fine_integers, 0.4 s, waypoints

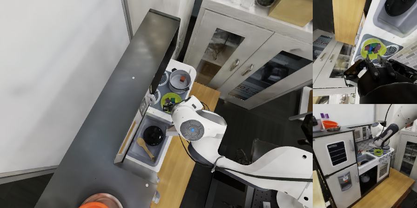R 740 -226 91, 21 -46 -86, 94 34 5, 35. Camera 744 28 841, 11 -28 -95, -93 -36 0
73996,-22633,9142,15419,21621,-3617,3510

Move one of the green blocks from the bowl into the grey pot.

75098,-21731,9449,16150,21489,-4363,3576
